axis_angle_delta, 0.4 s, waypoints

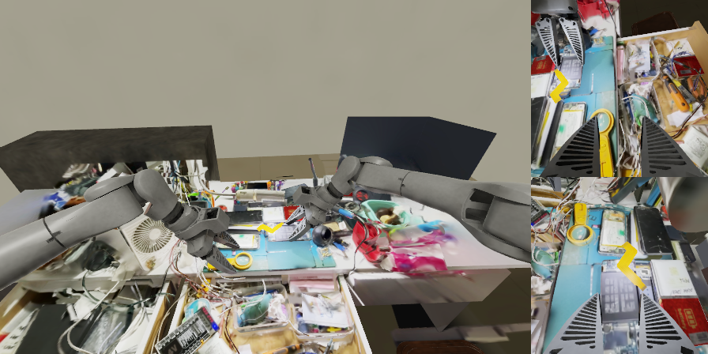R 620 -61 56, 12 51 -85, 99 0 13, 65. L 460 128 110, 13 -48 -87, -99 0 -15, 70. Base. Camera 50 25 666, 84 1 -54, 0 -100 -1

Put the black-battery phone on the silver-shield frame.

right position: 3.5 0.1 0.2; rotation: -0.06 -0.98 0.19 3.5; gripper: 5.5
left position: 0.0 0.0 0.0; rotation: 0.27 0.59 0.76 0.1; gripper: 7.0
base: 0.0 0.0 0.0
